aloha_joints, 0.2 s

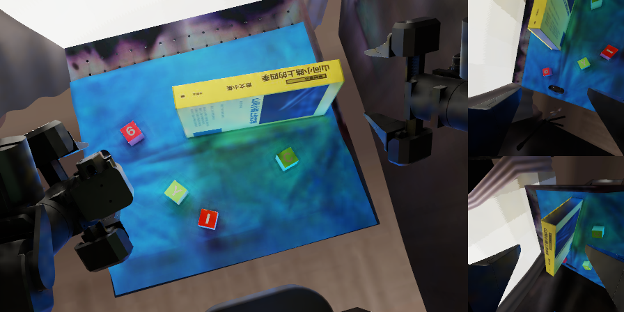R joints -4 110 109 -52 -23 94, 499 -218 236, 59 34 -73, -80 11 -59, 86. L joints -3 111 117 -65 14 75, 469 185 241, 48 -26 -84, -88 -20 -44, 86. Camera 310 38 850, 22 -6 -97, -26 -96 0
[-0.054, 1.934, 2.038, -1.139, 0.239, 1.317, 1.00, -0.070, 1.923, 1.907, -0.899, -0.395, 1.632, 1.00]

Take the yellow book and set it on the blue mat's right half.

done
